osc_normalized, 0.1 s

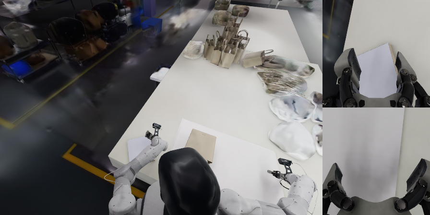R 207 -824 69, 49 -17 -86, -34 -94 0, 126. L 594 130 98, 74 31 -60, -7 -85 -53, 69. Camera -87 78 1230, 66 -4 -75, -7 -100 0

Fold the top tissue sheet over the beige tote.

[-0.048, -0.054, -0.012, -0.037, 0.036, -0.006, -1.00, 0.000, 0.000, 0.000, 0.000, 0.000, 0.000, -0.09]
